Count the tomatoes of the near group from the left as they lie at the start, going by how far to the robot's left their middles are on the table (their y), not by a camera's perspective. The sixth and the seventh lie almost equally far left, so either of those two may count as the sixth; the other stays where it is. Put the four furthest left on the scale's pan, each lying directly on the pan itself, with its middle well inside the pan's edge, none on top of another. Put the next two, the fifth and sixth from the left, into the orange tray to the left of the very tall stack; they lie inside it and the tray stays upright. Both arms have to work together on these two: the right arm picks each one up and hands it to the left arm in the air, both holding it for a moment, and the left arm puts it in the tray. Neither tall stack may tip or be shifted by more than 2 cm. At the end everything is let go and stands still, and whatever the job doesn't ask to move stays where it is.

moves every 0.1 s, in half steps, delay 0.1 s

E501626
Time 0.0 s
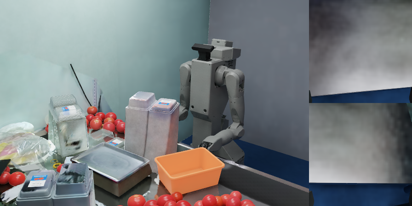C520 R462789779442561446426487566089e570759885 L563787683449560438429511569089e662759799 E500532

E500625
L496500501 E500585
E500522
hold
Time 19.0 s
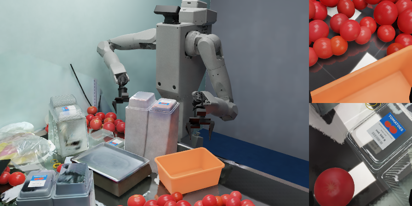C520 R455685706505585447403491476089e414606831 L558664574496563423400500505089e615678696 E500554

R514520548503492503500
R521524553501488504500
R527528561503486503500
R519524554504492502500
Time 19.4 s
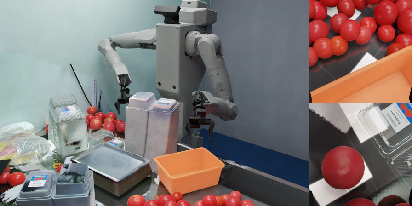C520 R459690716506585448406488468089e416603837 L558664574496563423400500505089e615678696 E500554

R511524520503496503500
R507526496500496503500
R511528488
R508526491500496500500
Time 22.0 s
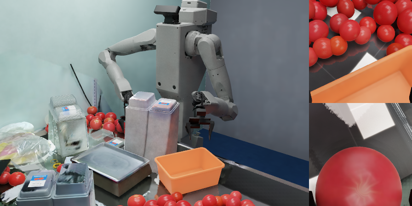C520 R464718710507587451408486462089e417622824 L558664574496563423400500505089e615678696 E500554

R504512492
R504512492
R505510493
R503504495499500498495
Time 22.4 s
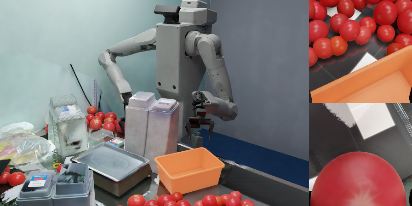C520 R464720709507587451408486462089e418623823 L558664574496563423400500505089e615678696 E500554

R502500499499500498495
R500498500500500500490
R500498500500500500490
R501498502500500500490
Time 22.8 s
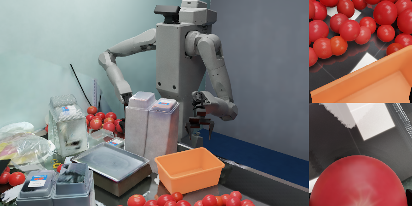C520 R464721708508587450408486462081e418624822 L558664574496563423400500505089e615678696 E500554

R500498500500500500490
R500498500500500500490
R500496500500500500490
R500498500500500500490
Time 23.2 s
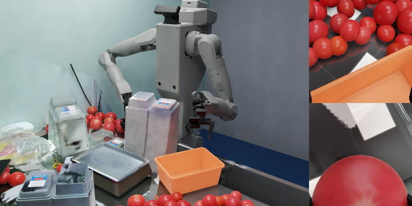C520 R464721709508587451408487462067e418624822 L558664574496563423400500505089e615678696 E500554

R500498500500500500490
R500498500500500500495
R500496500500500500495
R500496500500500500495
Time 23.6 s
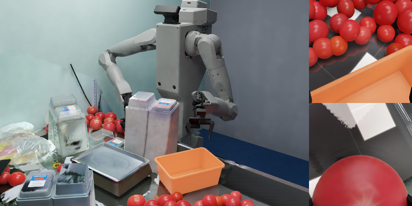C520 R464721709508587451408487462066e418624822 L558664574496563423400500505089e615678696 E500554

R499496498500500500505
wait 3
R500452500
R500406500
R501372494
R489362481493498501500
